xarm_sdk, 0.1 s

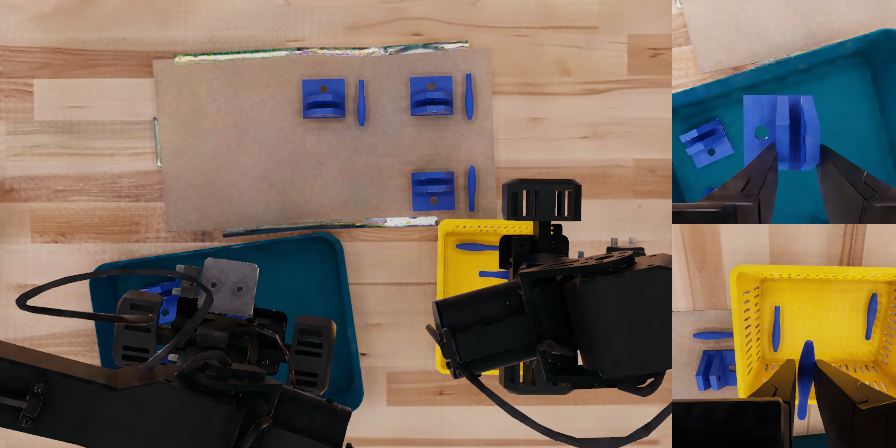R -68 -167 119, 2 3 -100, -100 2 -2, 8. L -98 90 126, 23 -2 -97, -16 -99 -1, 20. Camera 3 1 857, -3 0 -100, -1 -100 0
right.set_servo_cartesian([-67.7, -166.8, 119.3, -179.1, 1.7, -91.0])
right.set_gripper_position(82)
left.set_servo_cartesian([-97.9, 89.9, 126.1, -179.1, -13.6, -9.2])
left.set_gripper_position(212)

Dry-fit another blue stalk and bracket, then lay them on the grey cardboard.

right.set_servo_cartesian([-65.0, -160.4, 175.6, -180.7, 6.6, -101.3])
right.set_gripper_position(0)
left.set_servo_cartesian([-79.3, 71.3, 156.9, -179.2, -12.1, -30.1])
left.set_gripper_position(90)
